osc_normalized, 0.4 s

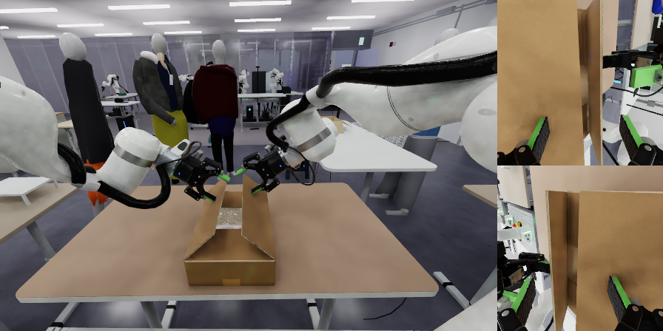R 489 -28 199, -2 82 -57, 1 -57 -82, 84. L 440 46 200, 0 -82 -57, 1 -57 82, 84. Camera -126 -62 552, 91 3 -42, 2 -100 -2

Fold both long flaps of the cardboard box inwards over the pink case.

[-0.002, 0.058, -0.082, 0.000, 0.000, 0.000, -1.00, 0.001, -0.060, -0.083, 0.000, 0.000, 0.000, -0.99]
